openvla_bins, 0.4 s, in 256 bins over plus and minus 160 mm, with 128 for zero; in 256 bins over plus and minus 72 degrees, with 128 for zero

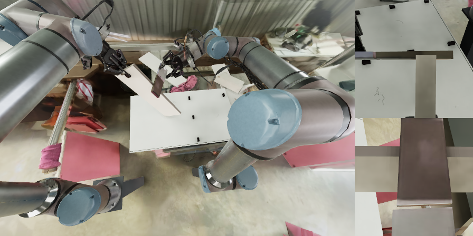R -77 -256 622, -86 43 29, -49 -47 -73, 60. L -230 -208 521, 53 45 72, -16 89 -43, 16. Camera 781, 8 -42 -90

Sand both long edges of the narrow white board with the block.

178 175 201 129 129 129 60 128 128 128 128 128 128 1
